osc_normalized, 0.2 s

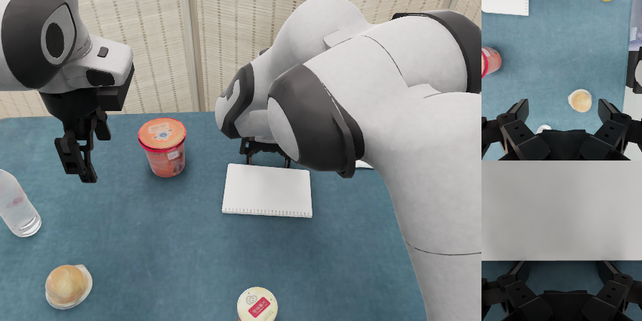R 605 -38 9, 0 0 -100, 8 100 0, 85. L 332 253 315, 0 -1 -100, -100 -3 0, 85. Camera -88 13 767, 68 2 -73, 3 -100 0

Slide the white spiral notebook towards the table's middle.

[-0.156, 0.022, 0.000, -0.001, 0.005, 0.025, -1.00, 0.000, 0.000, 0.000, 0.000, 0.000, 0.000, -1.00]
